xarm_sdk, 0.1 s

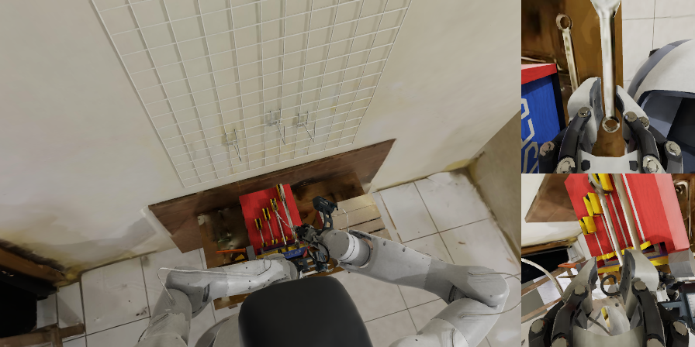R 402 -69 252, 45 50 -74, -13 -78 -61, 25. L 292 -107 40, 11 -45 -89, -97 -26 1, 14. Camera 54 43 1481, 41 1 -91, 0 -100 -1
right.set_servo_cartesian([401.7, -69.5, 251.5, -140.3, -16.6, -22.6])
right.set_gripper_position(167)
left.set_servo_cartesian([292.4, -106.7, 40.0, 179.2, -27.6, -74.6])
left.set_gripper_position(93)

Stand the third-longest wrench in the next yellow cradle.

right.set_servo_cartesian([391.2, -74.7, 254.9, -134.9, -16.1, -27.7])
right.set_gripper_position(170)
left.set_servo_cartesian([279.0, -82.0, 63.5, 178.9, -32.9, -75.3])
left.set_gripper_position(0)
